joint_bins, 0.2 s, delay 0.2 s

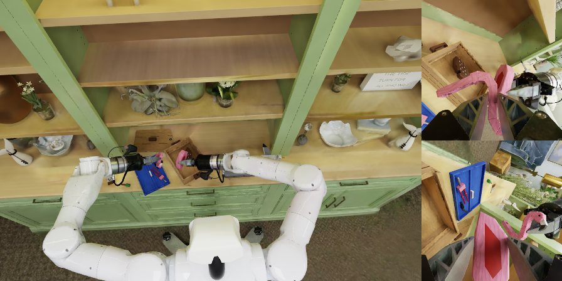R joints 2 -55 -30 -89 -37 -12 -20, 501 126 184, 23 92 -32, -40 39 83, 44. L joints -10 -16 24 -77 -103 46 -50, 496 240 227, 35 -82 -46, -39 -57 72, 11. Camera -85 4 1265, 54 -2 -84, -7 -100 -2

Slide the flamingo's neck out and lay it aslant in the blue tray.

131 131 130 124 152 121 145 0 128 125 131 131 146 119 128 0
